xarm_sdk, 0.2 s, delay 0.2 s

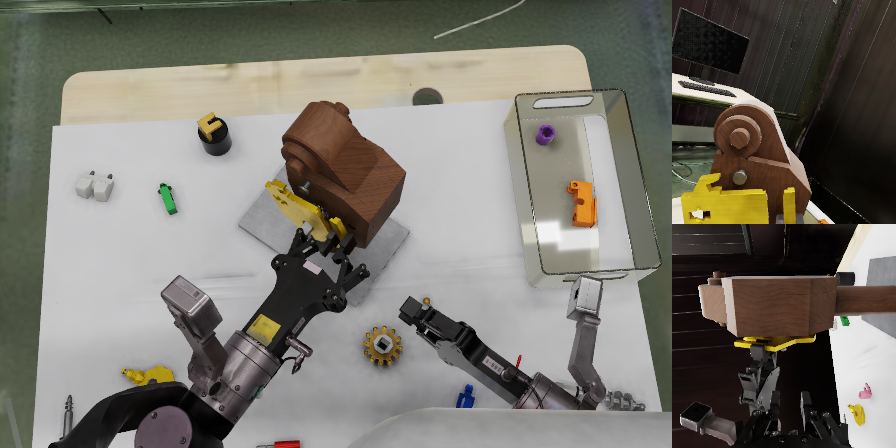R 269 -24 199, 63 77 -6, -5 -3 -100, 20. L 340 54 233, 79 -61 -1, -58 -74 34, 11. Camera 112 64 964, 32 -1 -95, -3 -100 0
right.set_servo_cartesian([268.6, -24.5, 198.7, -93.2, 1.1, -39.5])
right.set_gripper_position(243)
left.set_servo_cartesian([339.7, 53.7, 232.7, 90.9, -70.0, 51.3])
left.set_gripper_position(127)

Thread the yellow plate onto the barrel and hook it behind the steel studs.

right.set_servo_cartesian([268.7, -24.2, 198.9, -93.2, 1.1, -39.5])
right.set_gripper_position(258)
left.set_servo_cartesian([343.8, 50.5, 232.9, 90.8, -70.1, 51.2])
left.set_gripper_position(0)
